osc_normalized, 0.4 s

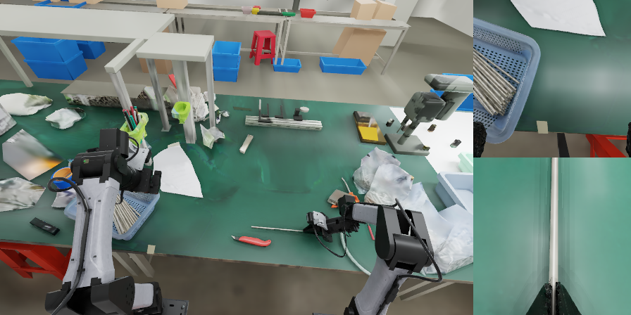R 321 -221 23, 7 73 -68, 100 -1 9, 6. L 277 364 320, 48 3 -88, 2 -100 -2, 94. Camera -117 62 877, 70 3 -72, 8 -100 3

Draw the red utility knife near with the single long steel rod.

[0.122, -0.011, -0.027, -0.025, -0.009, -0.007, 1.00, 0.000, 0.000, 0.000, 0.000, 0.000, 0.000, -1.00]
